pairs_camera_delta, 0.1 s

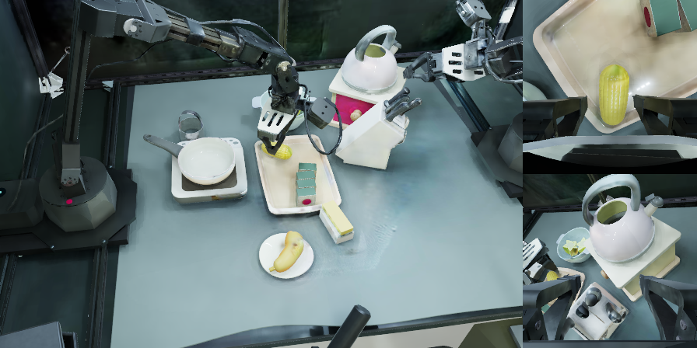R 315 -200 990, -59 -3 80, 80 -8 59, 62. L 36 -69 1084, 3 67 74, -38 69 -61, 47. Camera 786, 0 -68 -73

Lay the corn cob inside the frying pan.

R: position x=+0 y=+0 z=+0 rotation rx=+0.1 ry=-0.1 rz=-0.1 | L: position x=-1 y=+13 z=+13 rotation rx=-0.5 ry=-1.1 rz=+1.0 grip=+1
